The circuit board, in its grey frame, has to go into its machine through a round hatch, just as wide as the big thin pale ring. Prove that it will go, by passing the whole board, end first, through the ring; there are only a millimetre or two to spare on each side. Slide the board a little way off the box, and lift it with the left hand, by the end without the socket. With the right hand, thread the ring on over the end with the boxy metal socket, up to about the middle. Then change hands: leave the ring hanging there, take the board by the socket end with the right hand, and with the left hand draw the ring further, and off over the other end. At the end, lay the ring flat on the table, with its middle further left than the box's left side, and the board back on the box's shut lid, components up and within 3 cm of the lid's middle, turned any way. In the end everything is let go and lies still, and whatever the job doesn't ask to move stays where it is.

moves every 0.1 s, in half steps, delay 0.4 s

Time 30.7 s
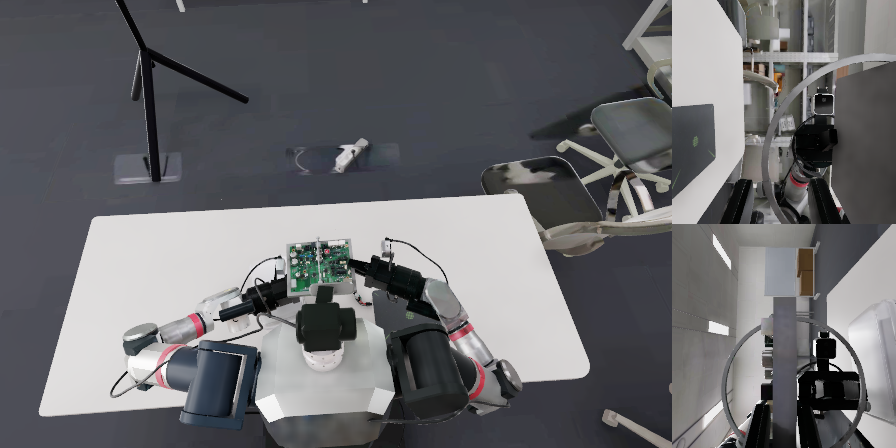C560 R507745361406500535501600502015e594749281 L482766356594499533499400500036e382734298

L518504507502500500500
L529502512504500498500
L533502514
L525498510
L514494505
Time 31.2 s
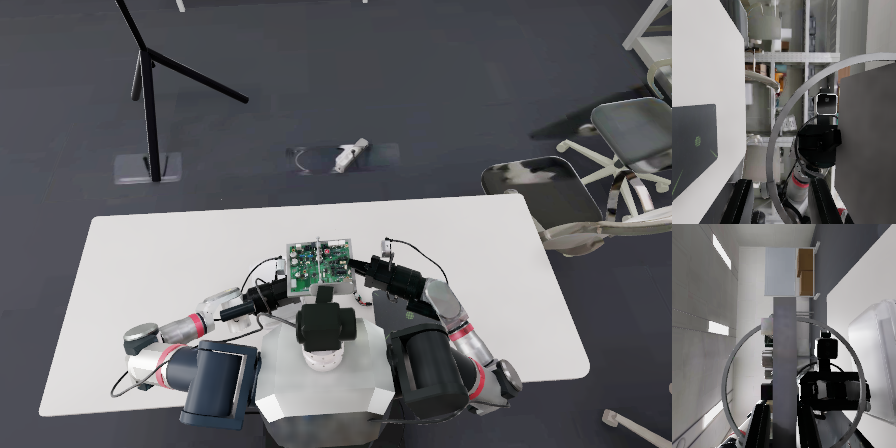C560 R507745361406500535501600502015e594749281 L483767356594499533499400500036e382735298

L506496502502500500464
L502496500502500498464
L500498500500500498478
L500498500500500500493
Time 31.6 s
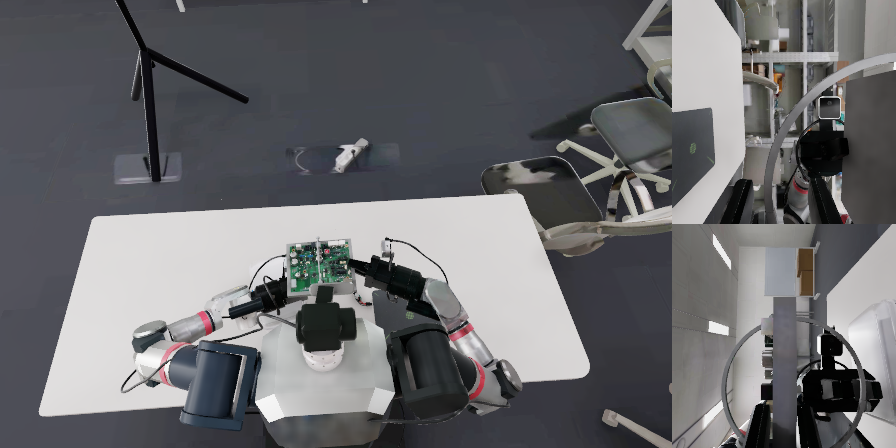C560 R507745361406500535501600502015e594749281 L488767358594499533499400498036e385738300

L500498498500500500494
L500496498500500500494
L500498498
hold
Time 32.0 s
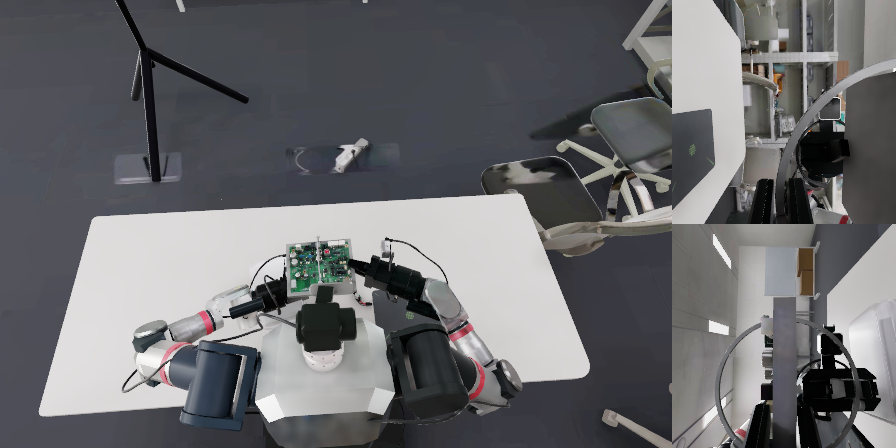C560 R506745360406500535501600502015e594749281 L489767359594498533499400498008e386738301

hold
hold
L500498500
L498498502
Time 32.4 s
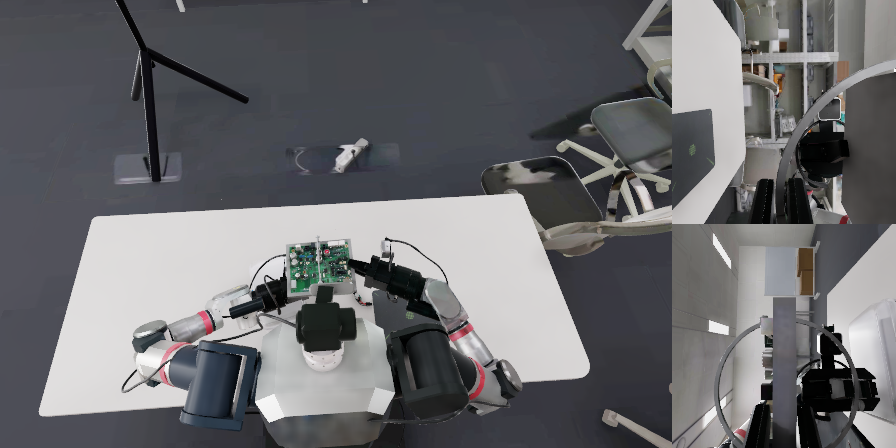C560 R506745360406500535501600502015e594749281 L489767359594498533499400498007e385738301

L492498504
L488498505
L478500507
L468500504
L456502501
L450504499
L446504499
L446504499
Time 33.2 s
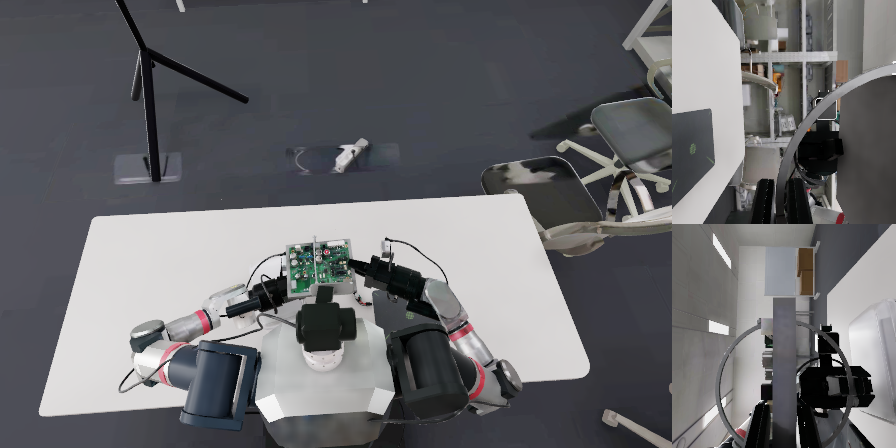C560 R506745360406500535501600502015e594749281 L486766359594498533499400498007e384736300

L444504499
L444504501
L442504501
L440504500e487484481
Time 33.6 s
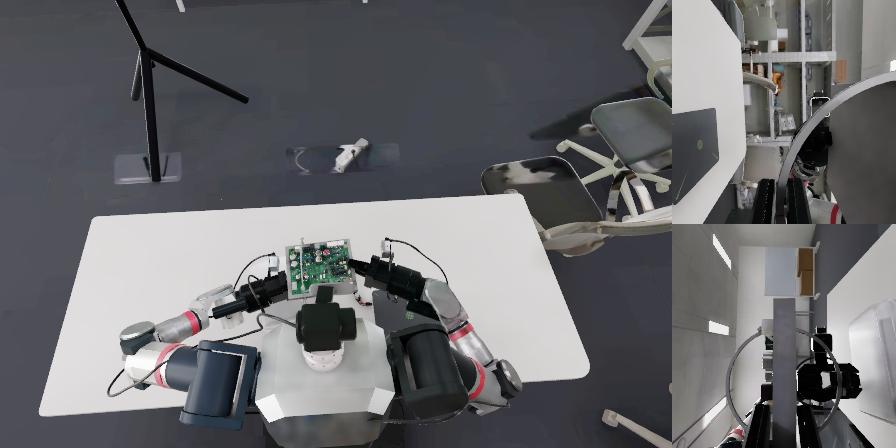C560 R506745361406500535501600502015e594749281 L476766358594498533499400497006e380732298

L424506497498498508495e481466481
R500502500 L410508497497498516495
R488514503500498502490 L398510498492502534495
R474526506500498504490 L392512496487504545495
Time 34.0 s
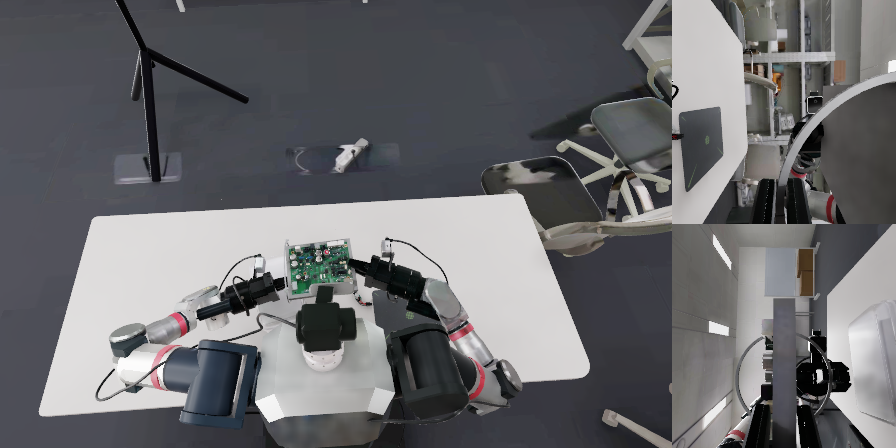C560 R507745361406500535501600502015e594749281 L465766357595498533498400497006e377726295

R449548511500496508490 L390510493487504551495
R433568516501494510490 L390510493487506553495
R423574513502492508490 L390510493487506553495
R421572513500492504490 L388508495487506553495
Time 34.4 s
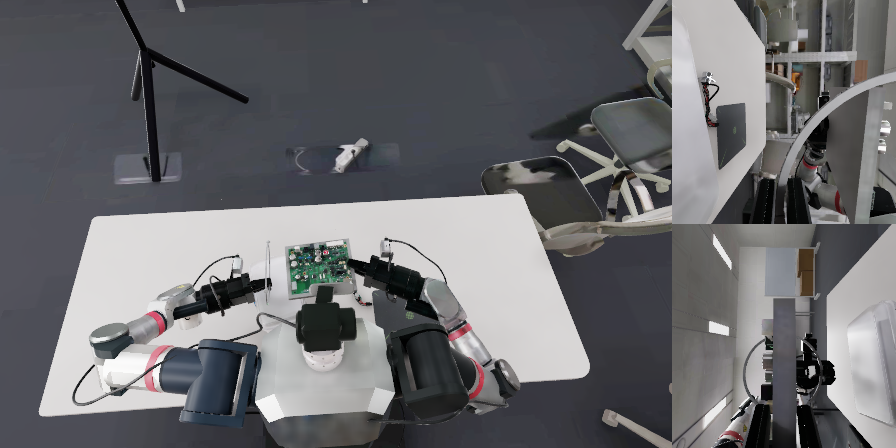C560 R505747361406499535500600502015e592751282 L446768356594515531515401502006e372714293

R419572511498492500490 L388510497487504553495
R419572507498492496490 L388508497489504553495
R422572505498490494490 L394520498493506554495
R424570505498490494490 L400532500499506552495
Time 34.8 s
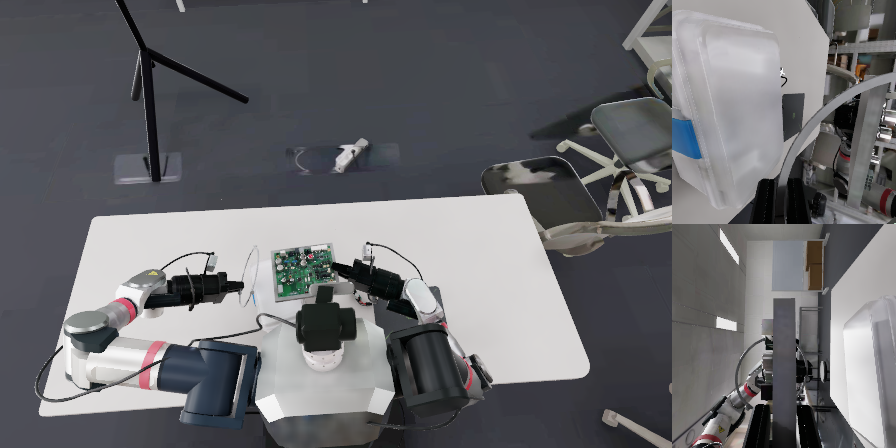C560 R492760364405494531494600502015e579760287 L424770353583552523551414511006e370693293

R444562503498494496490 L408550501505504550495
R462556500498496496490 L412562499507504551495
R482544499 L420568497507504549495
R490530497 L422570497509504549495
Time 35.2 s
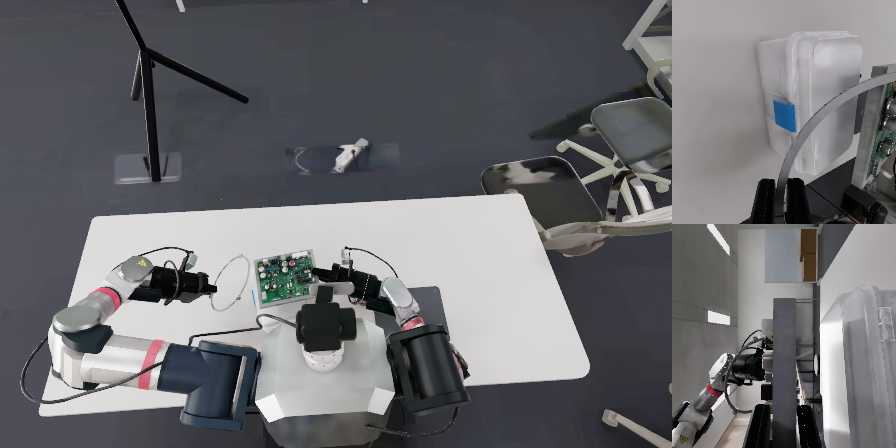C560 R477776367404497527497600500015e567764294 L401775351557581514580441513006e371683293

R496514498e501498514 L440580496510504541495
R496506500e509496515 L456590497510502533495
R498502498 L476600497509500525495
L488604499509500519495
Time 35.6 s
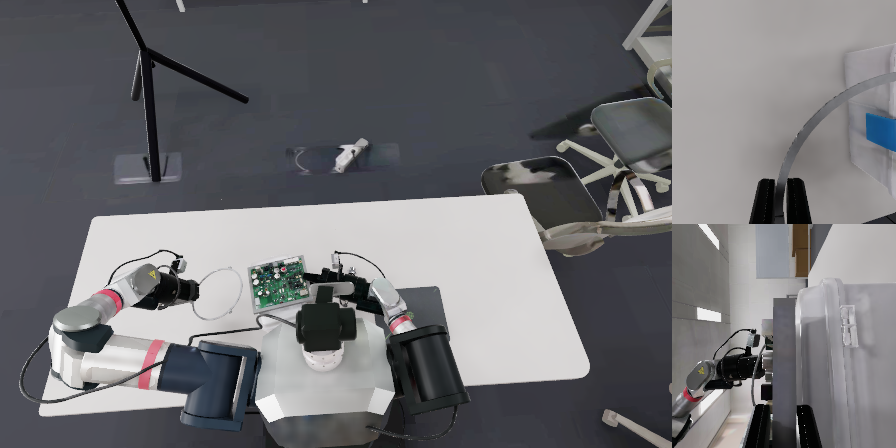C560 R471787367403501525501600499015e560766298 L383788351524596517596474509006e371685293

L496596500507500510495
L498584498504500504495e506582496
L498562500e506564492
L498546500
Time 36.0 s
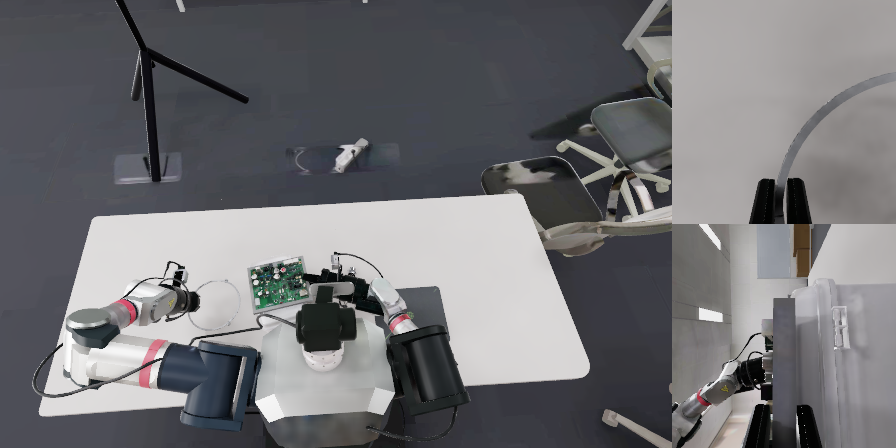C560 R470789367403500525500600499015e560765299 L374807350501597524600497507006e370695294

Re511496511 L496524504
Re513496513 L500512504
L498502504
hold
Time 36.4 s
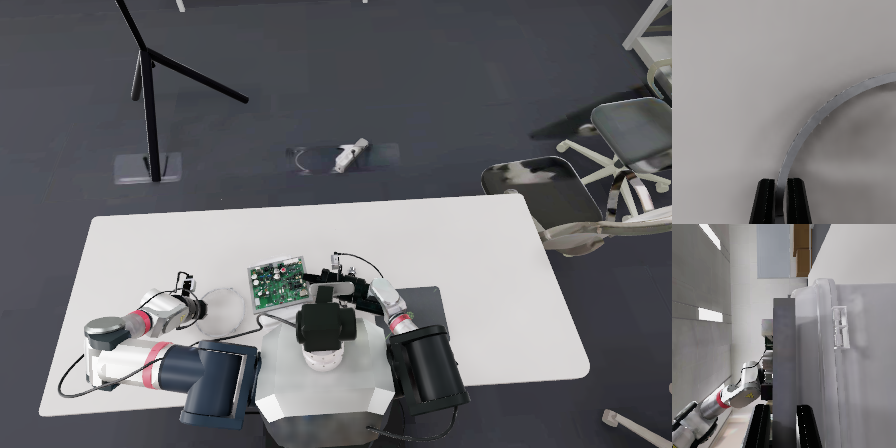C560 R470789367403500525500600499015e560765300 L374822350498597526600500507006e371710295

hold
hold
hold
hold
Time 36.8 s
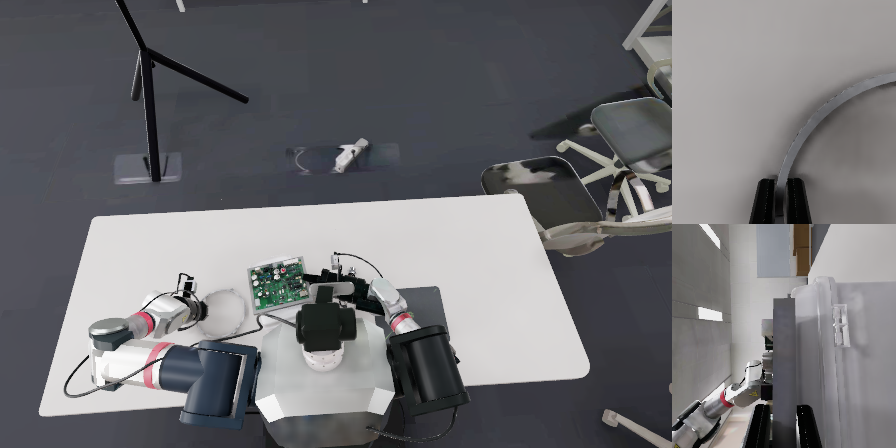C560 R470789367403500524500600499015e562765301 L374825350498597526600500507006e372712295

hold
hold
hold
hold
R500500500500500500520 L500500500500500500521
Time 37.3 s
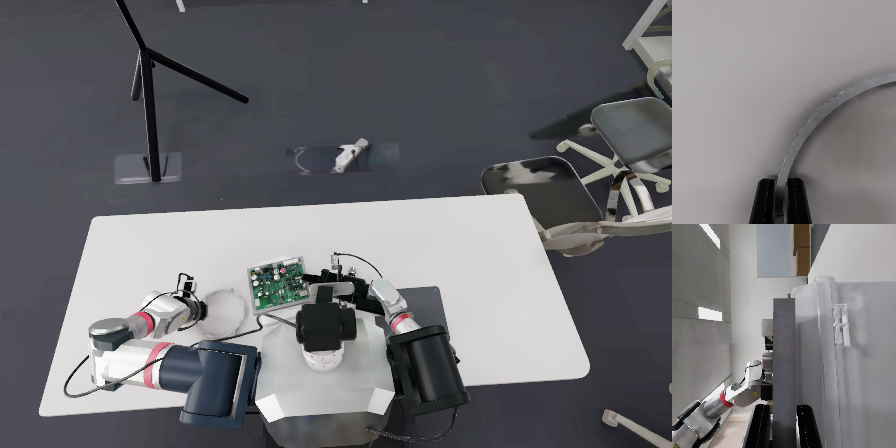C560 R470789367403500524500600499015e562765301 L374825350498597526600500507006e372712295

R500500500500500500520 L500500500500500500521
R500502500500500500516 L500500500500500500516
R500504500
hold
hold
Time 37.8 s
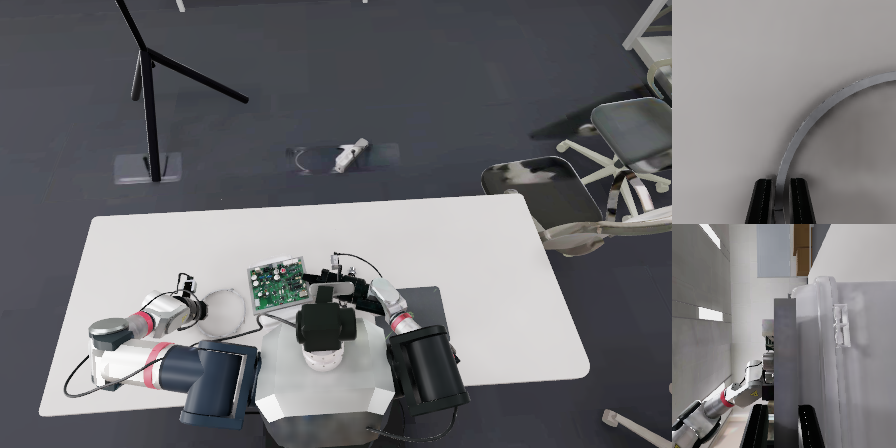C560 R470788367403500524499600499025e562764301 L374825350498597526600500507017e372712295

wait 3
R510500497 L500492500
R520500493 L500482498
R541500490 L502462496
R553496487 L502446492
R571490484 L501434486
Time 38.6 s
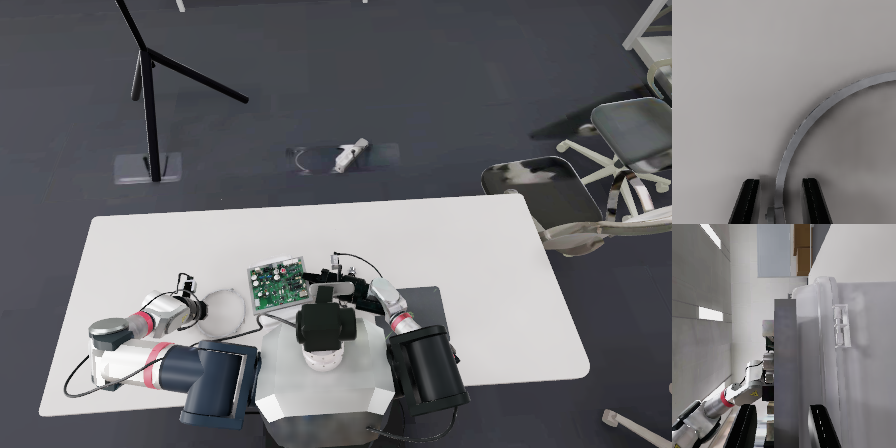C560 R470788367403500524499600499034e563764301 L374824350498597526600500507026e371712295

R581482481 L501426482
R571484484 L499444486
R555486487 L501464490
R529492492 L502486492
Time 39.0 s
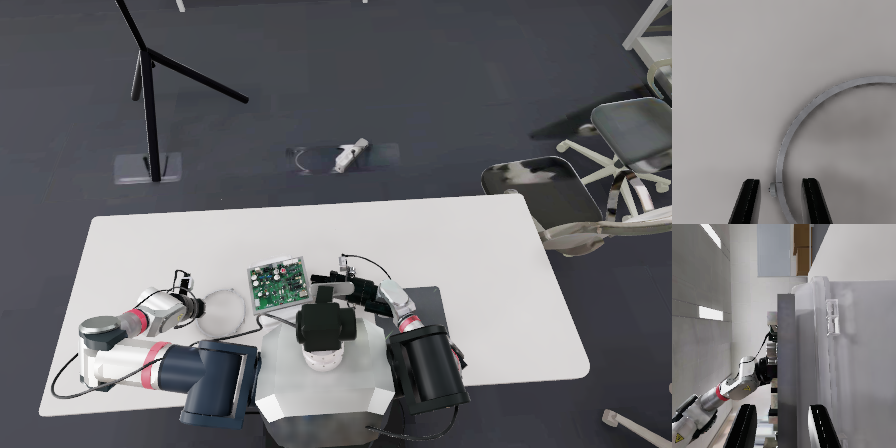C560 R479788365403500524499600499034e568763297 L374816349498596526600500507026e370704294

R510498497 L500496498
hold
hold
hold
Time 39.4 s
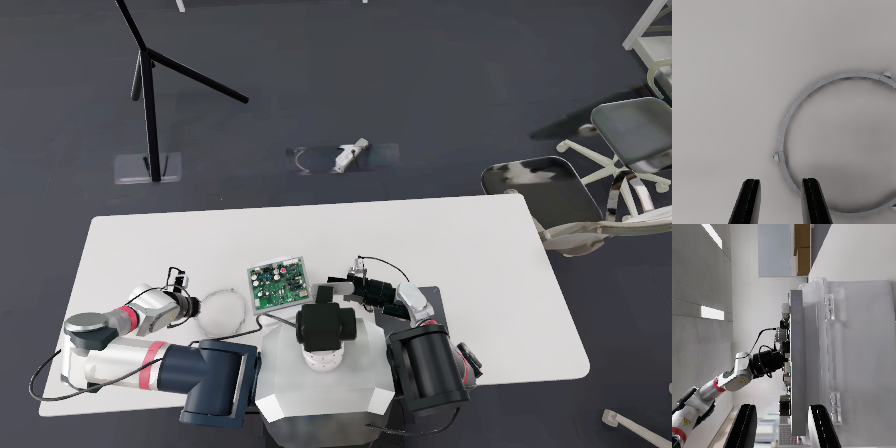C560 R491785362403500524500600499034e576761293 L374805347498596526600501507026e369693292

hold
hold
hold
hold
